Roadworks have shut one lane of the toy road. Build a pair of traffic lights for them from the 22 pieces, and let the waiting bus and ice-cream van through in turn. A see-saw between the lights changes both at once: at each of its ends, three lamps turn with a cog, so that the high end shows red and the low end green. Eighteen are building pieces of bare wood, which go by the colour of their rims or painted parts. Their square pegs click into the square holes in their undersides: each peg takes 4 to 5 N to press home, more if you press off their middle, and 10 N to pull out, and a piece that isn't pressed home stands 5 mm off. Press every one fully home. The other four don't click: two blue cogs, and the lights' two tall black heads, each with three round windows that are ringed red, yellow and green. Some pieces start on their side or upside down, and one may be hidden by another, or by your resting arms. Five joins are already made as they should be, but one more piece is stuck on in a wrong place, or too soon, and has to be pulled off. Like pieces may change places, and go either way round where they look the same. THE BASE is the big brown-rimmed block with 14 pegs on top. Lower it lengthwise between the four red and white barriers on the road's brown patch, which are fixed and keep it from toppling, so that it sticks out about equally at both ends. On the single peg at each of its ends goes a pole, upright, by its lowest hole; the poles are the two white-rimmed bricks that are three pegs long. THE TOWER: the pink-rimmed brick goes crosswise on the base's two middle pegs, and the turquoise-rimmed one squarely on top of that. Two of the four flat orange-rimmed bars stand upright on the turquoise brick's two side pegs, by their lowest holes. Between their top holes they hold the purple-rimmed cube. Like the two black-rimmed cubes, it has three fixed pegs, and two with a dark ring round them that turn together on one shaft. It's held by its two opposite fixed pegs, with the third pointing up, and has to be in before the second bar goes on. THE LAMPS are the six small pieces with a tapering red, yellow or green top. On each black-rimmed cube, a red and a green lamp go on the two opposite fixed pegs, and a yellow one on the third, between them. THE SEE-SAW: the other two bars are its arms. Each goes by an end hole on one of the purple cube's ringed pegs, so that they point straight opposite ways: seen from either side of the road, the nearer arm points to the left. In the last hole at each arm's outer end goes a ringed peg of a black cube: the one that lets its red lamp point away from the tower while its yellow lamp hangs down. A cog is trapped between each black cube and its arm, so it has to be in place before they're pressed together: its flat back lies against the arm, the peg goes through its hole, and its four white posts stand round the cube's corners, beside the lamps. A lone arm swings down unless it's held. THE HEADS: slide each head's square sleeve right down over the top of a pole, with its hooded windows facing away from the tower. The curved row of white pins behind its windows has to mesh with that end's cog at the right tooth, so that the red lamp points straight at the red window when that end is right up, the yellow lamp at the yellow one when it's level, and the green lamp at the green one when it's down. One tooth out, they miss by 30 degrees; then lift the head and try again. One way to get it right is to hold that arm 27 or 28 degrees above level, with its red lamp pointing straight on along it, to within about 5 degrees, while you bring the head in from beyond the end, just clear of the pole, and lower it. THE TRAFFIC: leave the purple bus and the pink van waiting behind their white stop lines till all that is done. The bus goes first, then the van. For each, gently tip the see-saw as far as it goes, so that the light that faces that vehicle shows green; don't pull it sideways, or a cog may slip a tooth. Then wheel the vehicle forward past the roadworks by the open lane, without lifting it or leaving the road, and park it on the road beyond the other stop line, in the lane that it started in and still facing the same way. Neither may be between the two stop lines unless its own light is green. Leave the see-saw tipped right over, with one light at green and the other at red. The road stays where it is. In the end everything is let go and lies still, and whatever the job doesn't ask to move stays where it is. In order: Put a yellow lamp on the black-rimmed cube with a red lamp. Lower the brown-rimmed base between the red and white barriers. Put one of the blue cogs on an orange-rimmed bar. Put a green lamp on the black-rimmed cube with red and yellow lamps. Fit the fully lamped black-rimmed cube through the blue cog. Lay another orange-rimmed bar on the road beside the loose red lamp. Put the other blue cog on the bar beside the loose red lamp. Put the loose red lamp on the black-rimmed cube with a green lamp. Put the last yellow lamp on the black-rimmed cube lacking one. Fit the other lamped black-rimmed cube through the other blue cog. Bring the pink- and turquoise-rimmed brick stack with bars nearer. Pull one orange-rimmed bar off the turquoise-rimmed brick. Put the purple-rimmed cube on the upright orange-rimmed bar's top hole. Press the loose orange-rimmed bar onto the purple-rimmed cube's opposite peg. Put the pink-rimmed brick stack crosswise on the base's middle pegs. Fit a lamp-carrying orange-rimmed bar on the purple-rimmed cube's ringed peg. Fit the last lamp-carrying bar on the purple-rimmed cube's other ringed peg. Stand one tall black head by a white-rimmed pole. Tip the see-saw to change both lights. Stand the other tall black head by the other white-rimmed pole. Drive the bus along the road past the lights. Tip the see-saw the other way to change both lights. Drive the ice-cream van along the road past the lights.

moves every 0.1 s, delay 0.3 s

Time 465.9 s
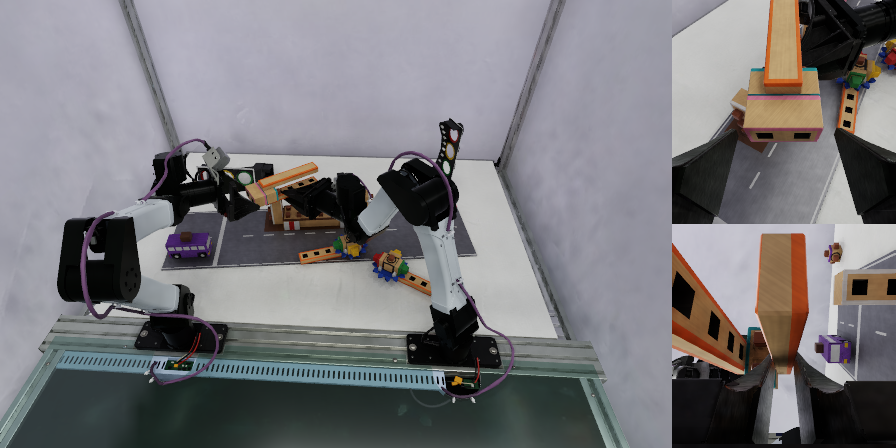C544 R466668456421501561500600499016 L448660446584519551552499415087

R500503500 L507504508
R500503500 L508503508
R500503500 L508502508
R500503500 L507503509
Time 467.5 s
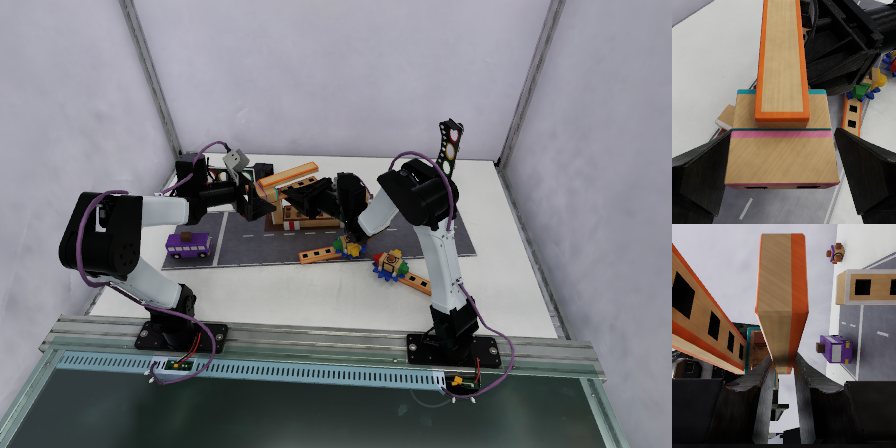C544 R466667456421500561500600500016 L457665451585519549551497414087

R500502501 L501493505
R499503501 L500493505
R500502501 L500493505
R500502501 L500494505
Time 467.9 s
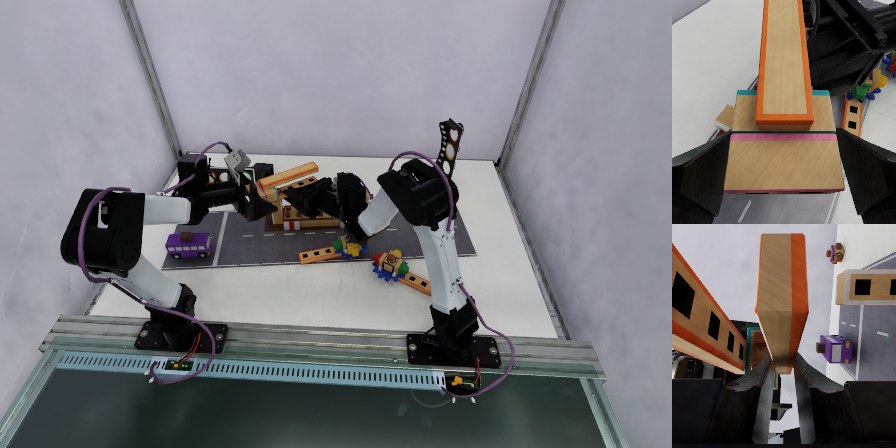C544 R466667456421500561500600500016 L458666451585519549551496414087

R500502501 L500494505
R500502501 L500494505
R500502501 L500494505
R500503501 L500494505
R500502501 L500494505
R499502501 L500494504
R499502501 L500493504
R500502501 L500493504
R500502501 L500494503
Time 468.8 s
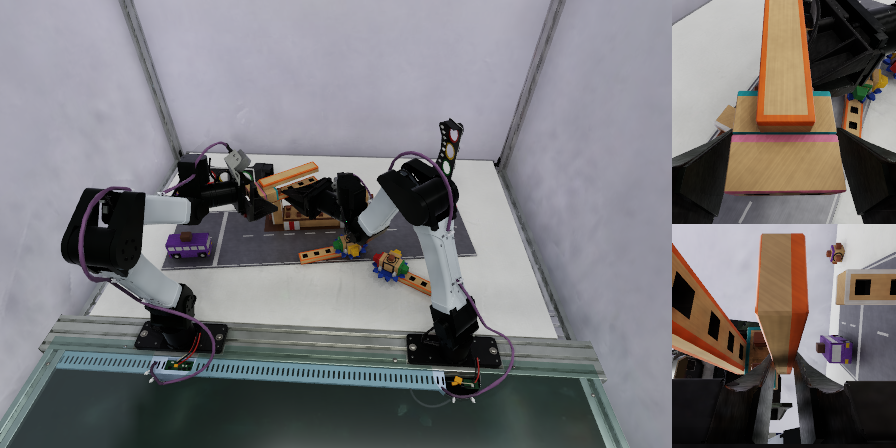C544 R466667456421500561500600500016 L458666452585519549551496414087

R500502501 L500494503
R500502501 L500495503
R499502501 L500495503
R499502501 L500495503
R500502501 L500495503
R499502501 L500495503
R500502501 L500495502
R500502501 L500497501
R499502501
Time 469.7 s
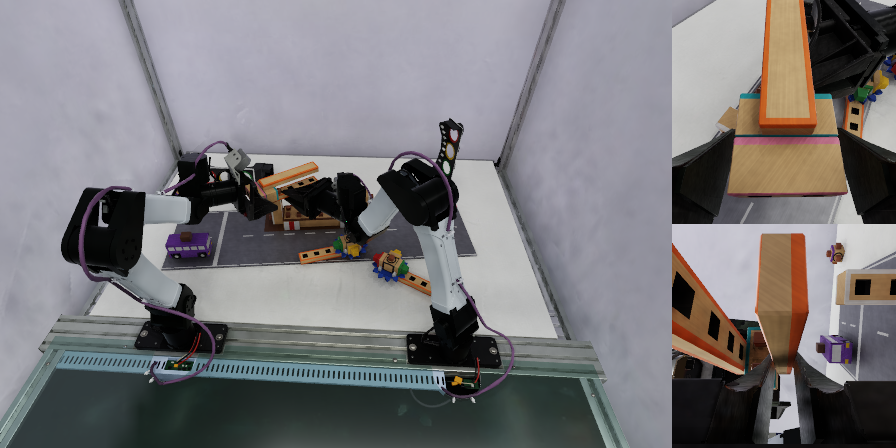C544 R466667456421500561500600500016 L458666452585519549551497414087

R499502501
R500502501
R500502501 L500499500500500500460
R500502501 L500499500500500500460
R499502501 L500499500500500500460
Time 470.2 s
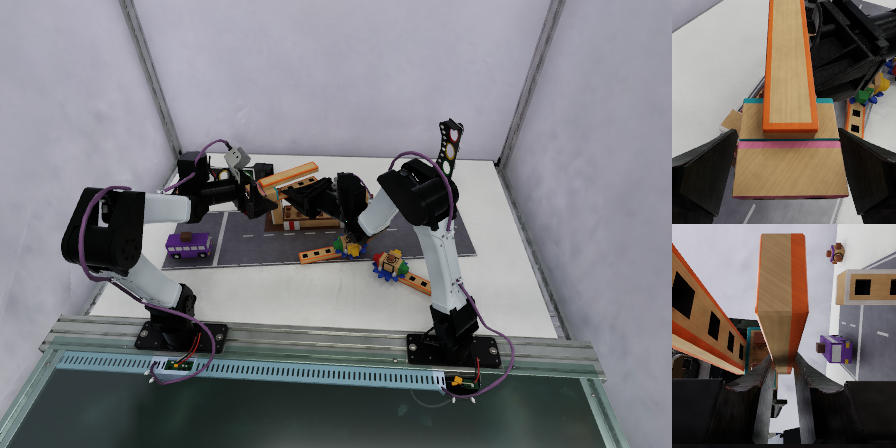C544 R466667456421500561500600500016 L458665453585518549551497414087

R499502500 L499499501500500500460
R499502500 L499499501500500500460
R499502500 L499499501500500500460
R499502500
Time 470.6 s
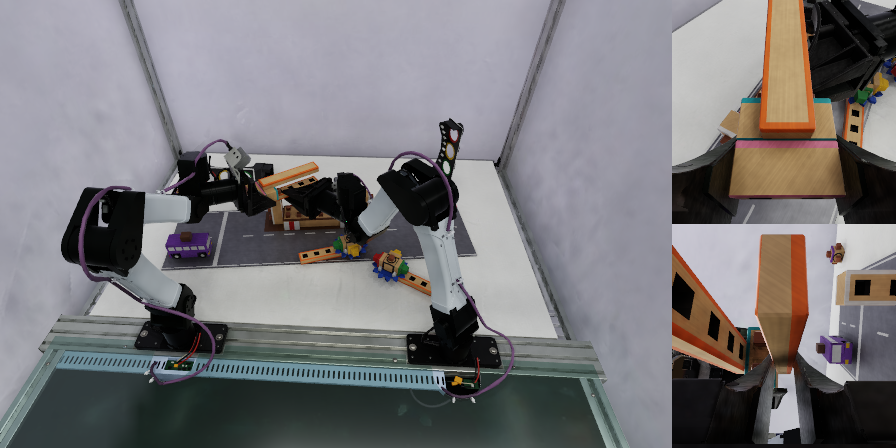C544 R466667456421500562500600499016 L458665452585518549550497414063

R499502500
R499502500
hold
hold
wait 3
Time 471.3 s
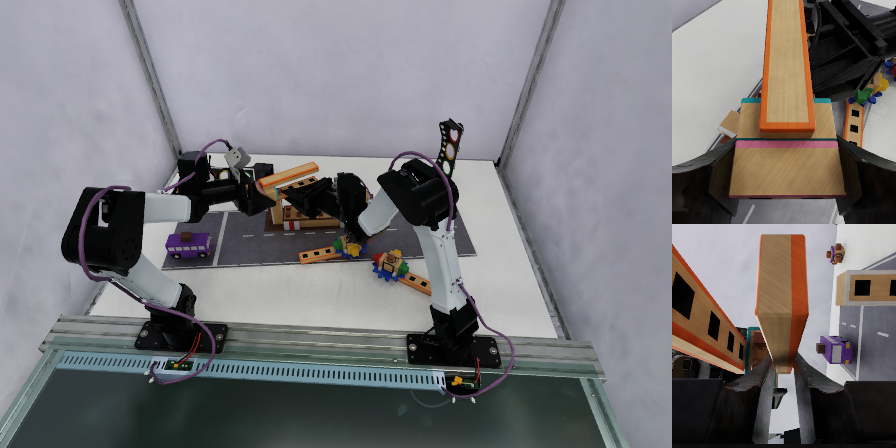C544 R466667456421500562500600499016 L458665453585519549550497414063

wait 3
R500501500
R500500500
R500500500500500500518
R500500500500500500518
R500500500500500500516
hold
R501502500
R501502501
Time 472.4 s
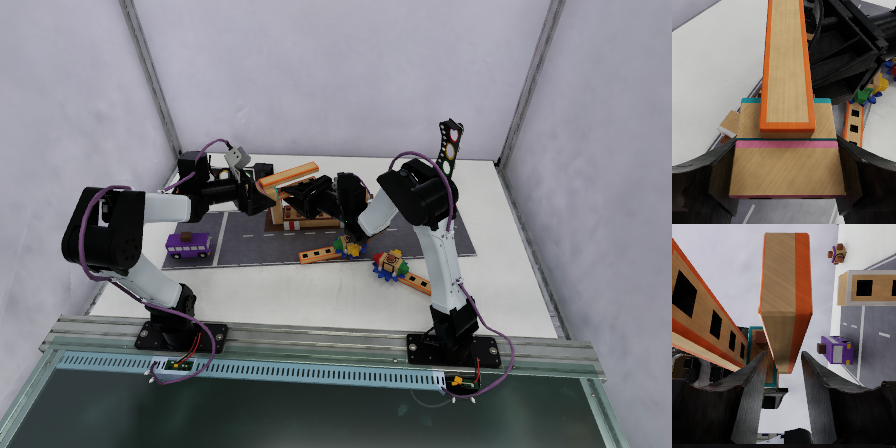C544 R466667456421499562499600500032 L458665453585519549550497414063

R501502501
R503503497
R506503494
R513503485
R520504477498501499500
R525501472498500497522
R526492473499499495522
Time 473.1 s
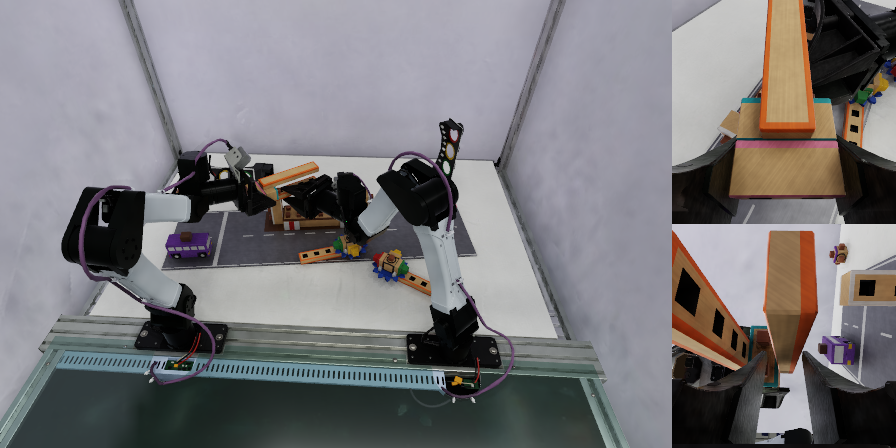C544 R466667456421499562499600500032 L458665453585519549550497414063

R523491480500497492516 L500497502502498501490
R521496486499495487500 L499496503502496501490
R519509490495492482500 L500495505501492503490
R519521493492491478500 L500494508500488504490
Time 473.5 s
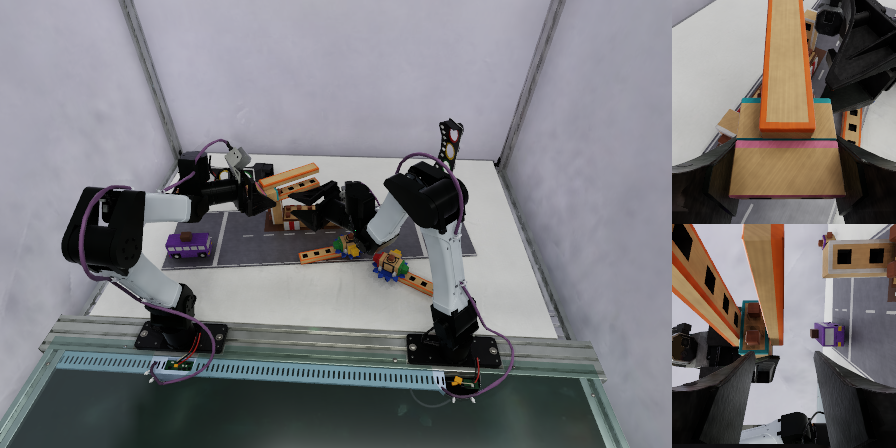C544 R471670449421503561501600497053 L458665452585519548550496413063

R518525491489488476500 L504493506500485506490
R516522489489486477500 L505494505499483507490
R517513485489483479500 L505498502499481508490
R519509481488482480500 L504502501498480508490
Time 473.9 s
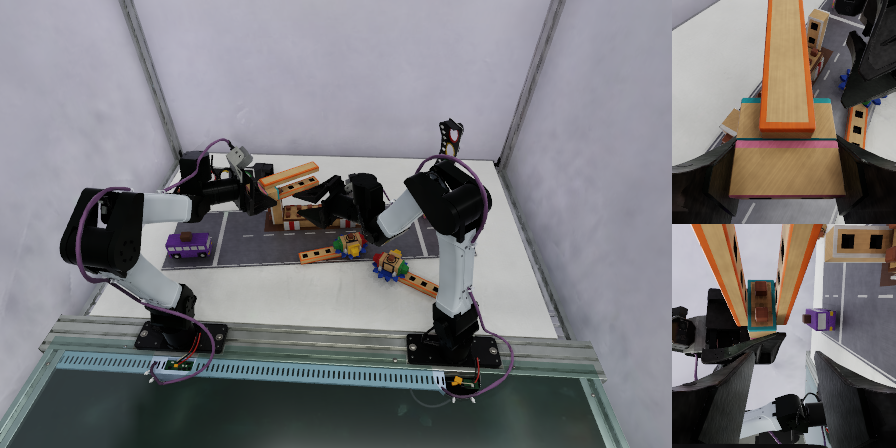C544 R476667445417513555514599497054 L459665453583521553554498416063

R522504476486480482500 L502504500499480509490
R523499471484479484500 L500504498499480509490
R525493466483478487500 L497502497501480509490
R526487462482477489500 L495500495502480509490
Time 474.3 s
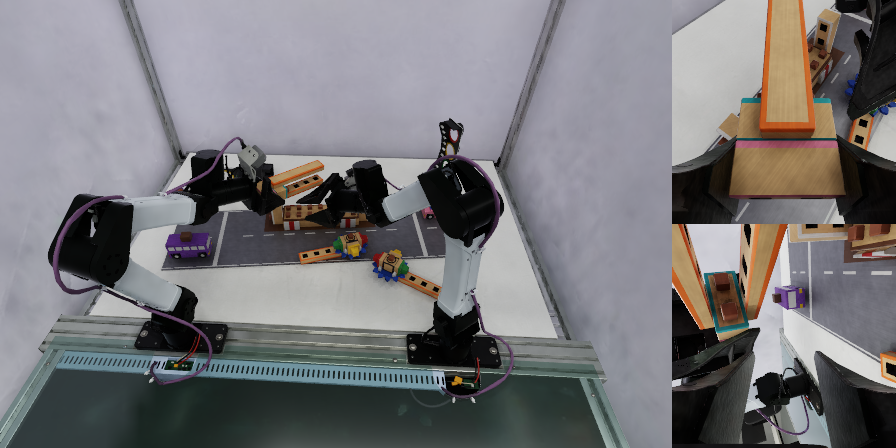C544 R479670443415532541532594492054 L464664452575526561562503422063

R526481461481478492500 L492497494503480508490
R525475460480479495500 L491497494503481508490
R522473463479481497500 L488497493504481508490
R520473466478482499500 L487497493504482508490
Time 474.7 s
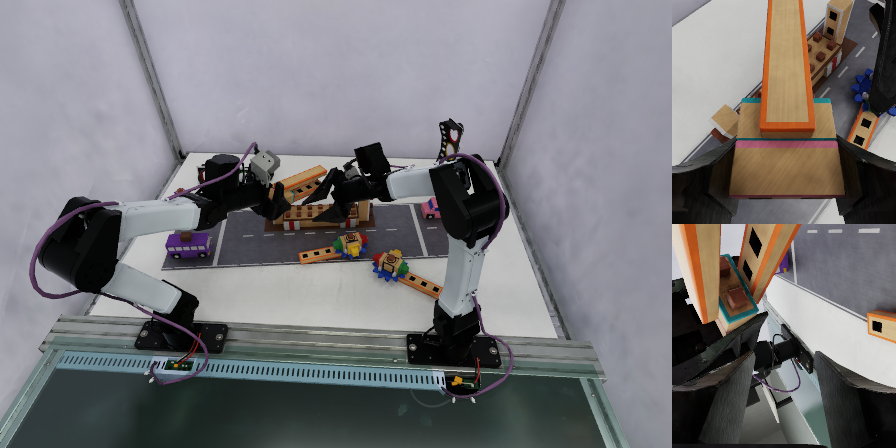C544 R483667438413546520544589489054 L467665449565532569570510430063

R512481475479484500500 L486495493505483507490
R507489481479487500500 L485495493505483506490
R500500485482491500500 L484494493505484505490
R495504486486494500500 L484494492505484505490
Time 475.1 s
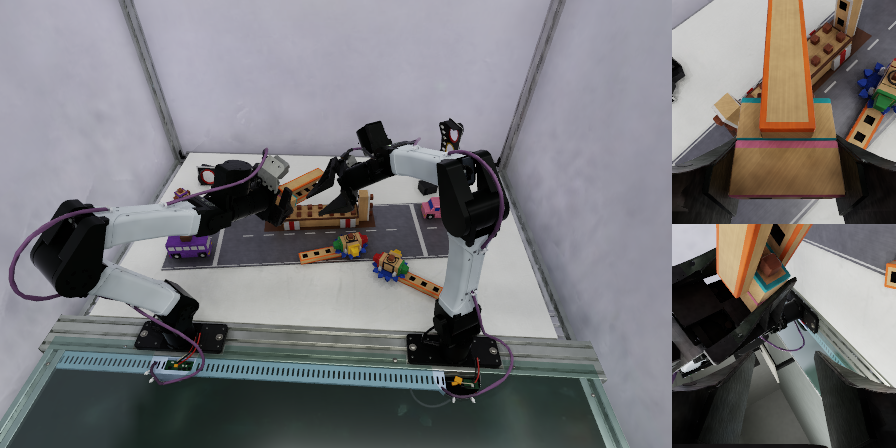C544 R486657432412548500547587488054 L467665445555535576575519437063

R495503487490496500500 L484496491505485506490
R494500488492497500500 L484497490505485506490
R496497489493498501500 L484500489504485507490
R499495492493499501500 L484503488503484508490
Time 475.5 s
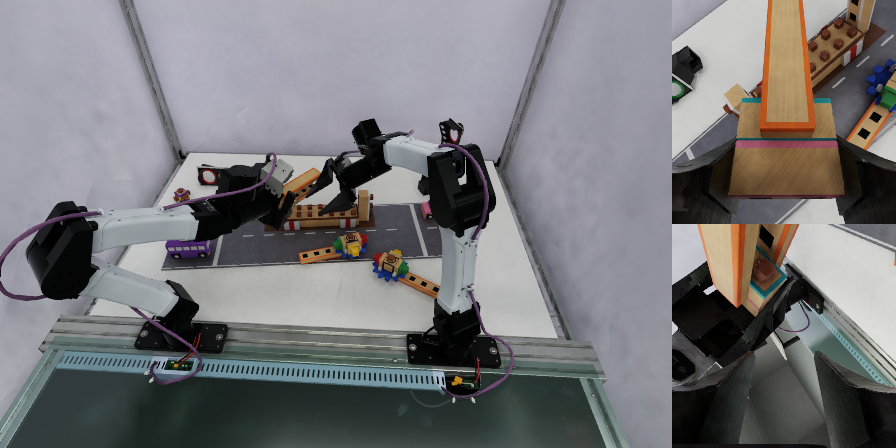C544 R485658431413548488549585482054 L467664442546534582579526444063

R501495494494499501500 L486507488503484510490
R502495494494499501500 L488509487502485511490
R502495494494499501500 L490512487503485513490
R502495494494499501500 L492513487503485514490
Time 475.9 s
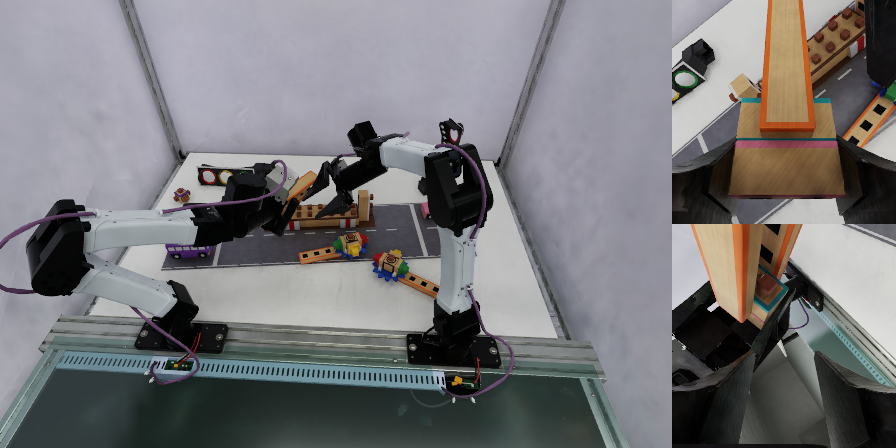C544 R484658430413548486550585482054 L466664438540534585580533450063

R502495494494499501500 L494511487505486514490
R502496494494500501500 L493509489506486514490
R502497494494500500500 L490505493506487511490
R502497495495500500500 L489501496508487514490
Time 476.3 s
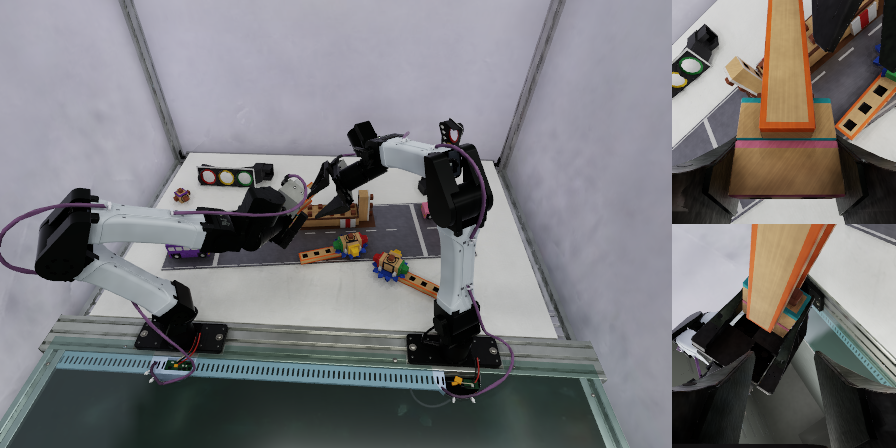C544 R484658430413547486549585482054 L468668432531538587578542454063

R502497495495500500500 L488498498509487517490
R502497495495500500500 L488496499509489514490
R502497495495500500500 L485494501510490518490
R502497495495499500500 L481490503512489521490
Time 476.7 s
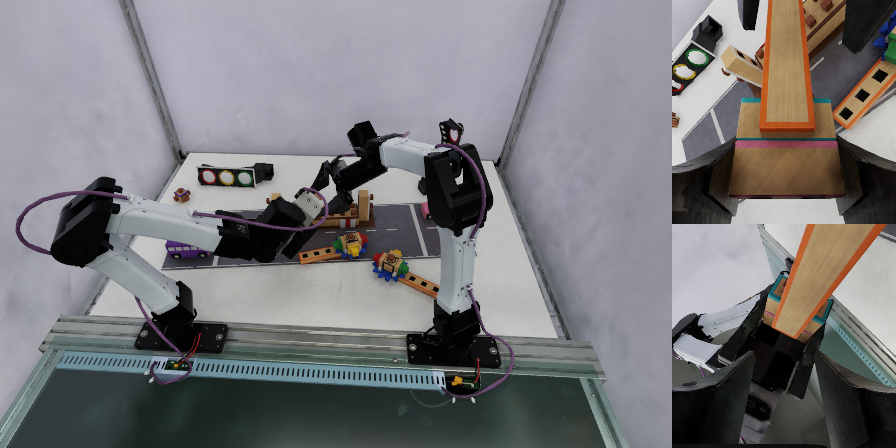C544 R484658430413547486549585481054 L470672428523539589574552458063

R502498495495499500500 L482486504513489525490
R502498495496499500500 L482484503514490528490
R502498496496500500500 L480485502512492523490
R502498496496500500500 L479486502511492520490
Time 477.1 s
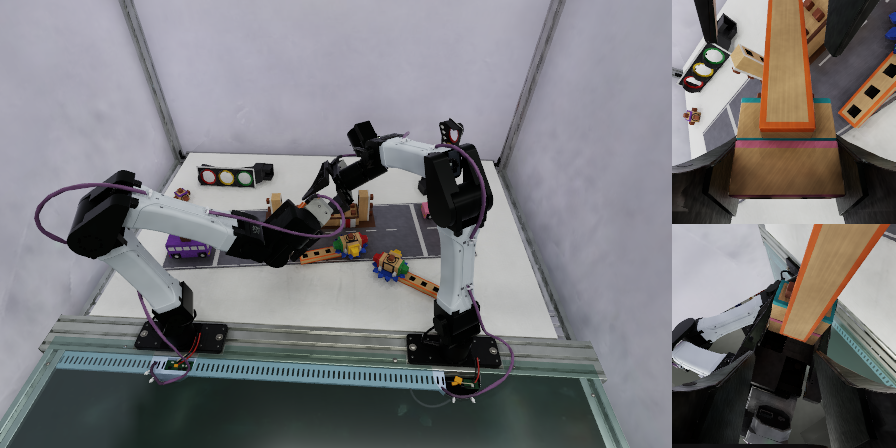C544 R484658430413547485549585481054 L471672428515537592569563463063

R502498496496500500500 L480486501510493518490
R502498496497500500500 L483487501510493515490
R502499496497500500500 L484489500509494512490
R502499496497500500500 L484490500508495510490
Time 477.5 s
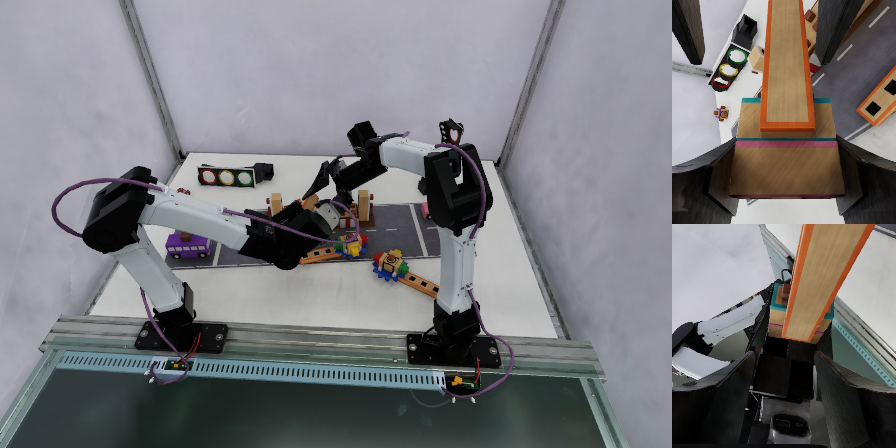C544 R484658429413547485549585480054 L471671428506534594559575469063

R502499496497500500500 L484490500508495509490
R502499496497500500500 L485491500507495509490
R502499496497500500500 L485491500507495508490
R502499496 L485491500507495508490
